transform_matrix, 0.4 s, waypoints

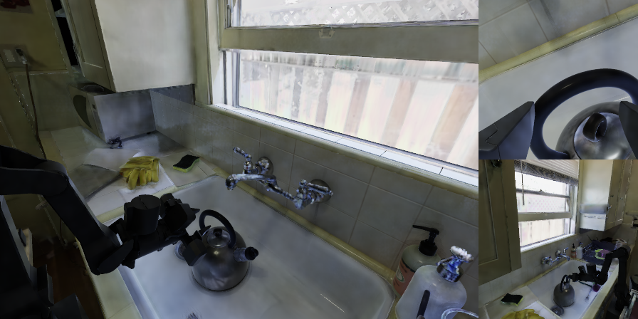R 374 8 70, 95 11 -28, -2 -91 -40, 53. Camera 131 -401 503, 61 65 -46, 73 -68 2
matrix: 0.302 -0.018 0.953 0.374 -0.390 -0.915 0.107 0.008 0.870 -0.404 -0.283 0.070; gripper: 0.053

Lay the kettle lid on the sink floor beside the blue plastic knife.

matrix: 0.490 0.173 0.854 0.384 0.077 -0.985 0.155 0.003 0.868 -0.010 -0.496 0.012
